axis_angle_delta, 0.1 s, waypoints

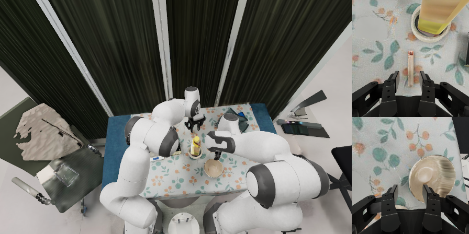R 321 -188 106, -22 7 -97, -94 26 23, 42. L 514 -63 67, -28 -12 -95, -37 93 -1, 36. Camera -116 24 1233, 53 3 -85, 3 -100 -2

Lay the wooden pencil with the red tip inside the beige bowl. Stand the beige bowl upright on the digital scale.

right position: 0.1 -0.2 -0.5; rotation: -0.33 0.60 -0.73 0.6; gripper: 4.3
left position: -0.1 0.1 -0.1; rotation: -0.58 -0.59 -0.56 0.3; gripper: 3.6
